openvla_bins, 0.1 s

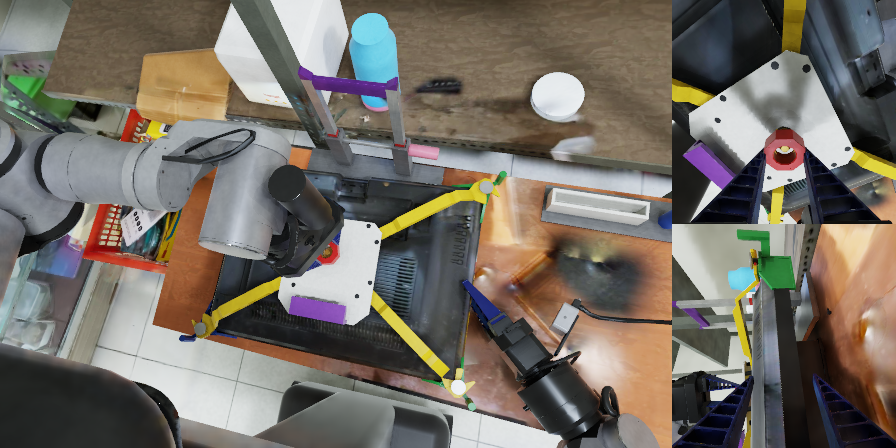R 216 106 743, -48 -78 39, 24 31 92, 61. L -16 42 700, 22 24 95, 64 -77 5, 38. Camera 854, -20 -25 -95

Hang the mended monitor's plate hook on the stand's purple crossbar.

127 127 128 128 128 128 153 128 128 128 128 128 128 0
